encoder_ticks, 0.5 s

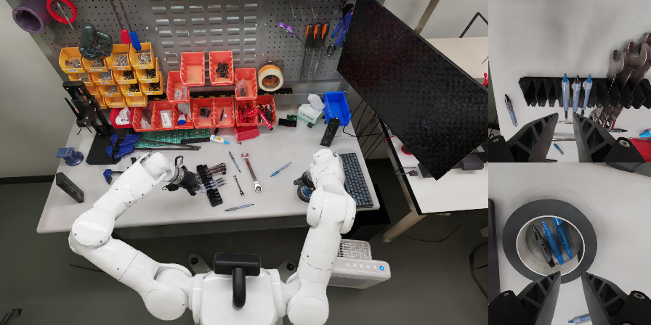R joints 50 -82 -100 -84 -37 -33 -31, 525 -269 56, 20 9 -98, -32 95 2, 23. L joints -52 -35 63 -95 104 -27 46, 472 205 92, 23 -44 -87, 89 46 0, 16. Camera -103 -26 1216, 53 3 -85, 6 -100 0
2616,1113,912,1095,1632,1671,1697,23,1456,1645,2762,968,3229,1744,2572,16

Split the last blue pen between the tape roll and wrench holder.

2558,966,921,1176,2084,1521,1968,24,1454,1643,2762,969,3229,1742,2573,15
